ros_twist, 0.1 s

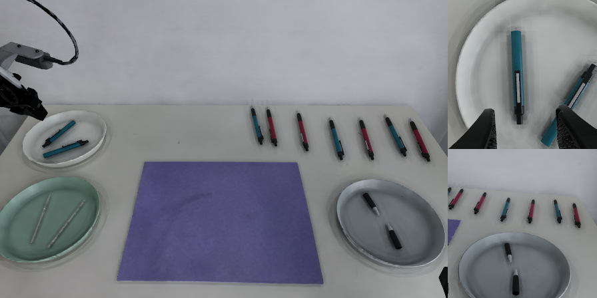R 176 -287 158, 98 7 -19, 8 -100 4, 94. L 528 416 99, 38 -15 -91, -39 -92 -1, 39. Camera 15 2 512, 71 3 -70, 3 -100 -1

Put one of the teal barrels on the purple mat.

right_twist: {linear: {x: 0.000, y: 0.000, z: 0.000}, angular: {x: 0.00, y: 0.00, z: 0.00}}
right_gripper: {position: 0.094}
left_twist: {linear: {x: 0.051, y: -0.007, z: -0.056}, angular: {x: 0.00, y: 0.00, z: 0.00}}
left_gripper: {position: 0.027}
